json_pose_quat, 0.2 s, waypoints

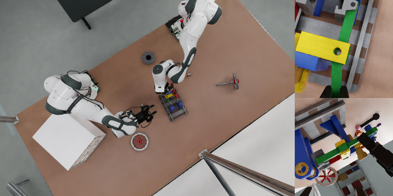R 444 -142 194, -1 93 -37, -87 17 46, 51. L 363 6 118, 28 2 -96, 12 -99 2, 12. Camera 547 -258 1466, -16 9 -98, 56 83 -1
{"right": {"position": [0.444, -0.142, 0.194], "rotation": [0.278, -0.418, 0.714, 0.488], "gripper": 0.051}, "left": {"position": [0.363, 0.006, 0.118], "rotation": [0.000, 0.988, 0.063, 0.139], "gripper": 0.012}}

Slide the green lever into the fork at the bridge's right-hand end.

{"right": {"rotation": [0.278, -0.419, 0.713, 0.489]}, "left": {"position": [0.363, 0.001, 0.118], "rotation": [-0.008, 0.988, 0.065, 0.142], "gripper": 0.000}}
